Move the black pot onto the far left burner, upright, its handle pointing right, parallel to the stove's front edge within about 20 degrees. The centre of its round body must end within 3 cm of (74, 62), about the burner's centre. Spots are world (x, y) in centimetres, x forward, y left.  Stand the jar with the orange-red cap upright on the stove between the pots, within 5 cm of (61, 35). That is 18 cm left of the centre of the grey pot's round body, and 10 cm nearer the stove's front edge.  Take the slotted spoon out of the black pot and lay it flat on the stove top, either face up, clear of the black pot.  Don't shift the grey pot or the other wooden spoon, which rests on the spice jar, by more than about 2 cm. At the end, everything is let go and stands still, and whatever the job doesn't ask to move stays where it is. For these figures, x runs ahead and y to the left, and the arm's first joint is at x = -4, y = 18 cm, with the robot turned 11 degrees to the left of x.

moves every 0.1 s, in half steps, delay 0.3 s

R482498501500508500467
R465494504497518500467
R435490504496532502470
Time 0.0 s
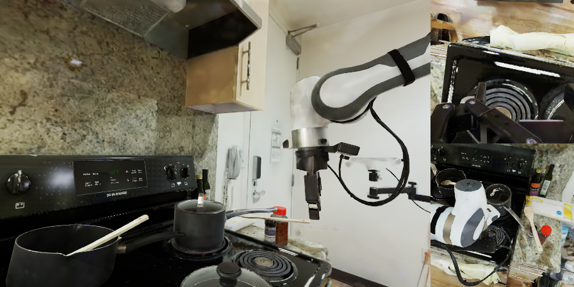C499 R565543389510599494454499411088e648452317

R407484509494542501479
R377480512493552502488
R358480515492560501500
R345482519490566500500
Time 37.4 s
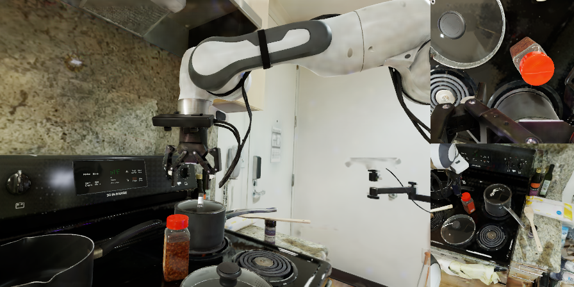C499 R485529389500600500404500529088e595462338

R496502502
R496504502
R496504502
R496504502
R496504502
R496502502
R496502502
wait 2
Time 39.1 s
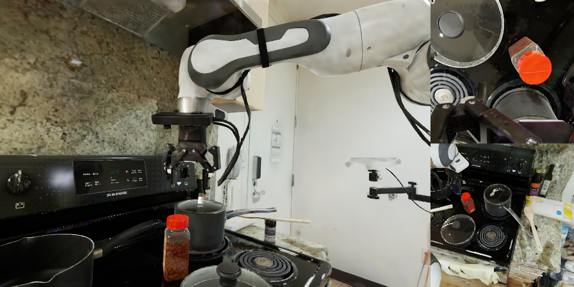C499 R485529389500600500404500528088e594463338

hold
hold
hold
hold
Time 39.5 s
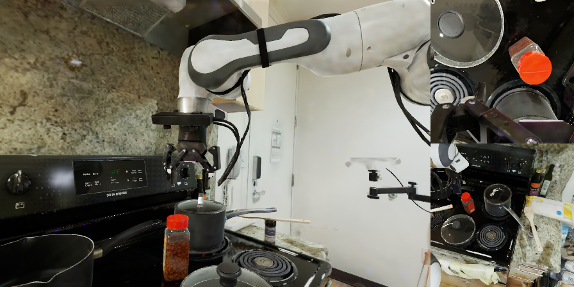C499 R485529389500600500404500528088e594463338

hold
hold
hold
hold
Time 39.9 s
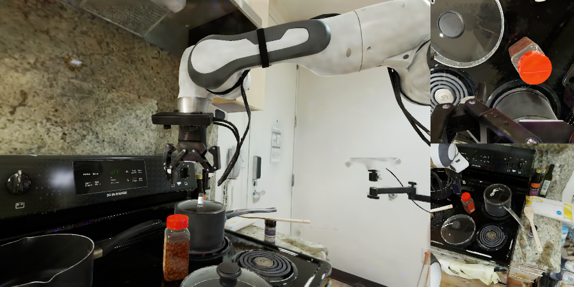C499 R485529389500600500404500528088e594463338

done
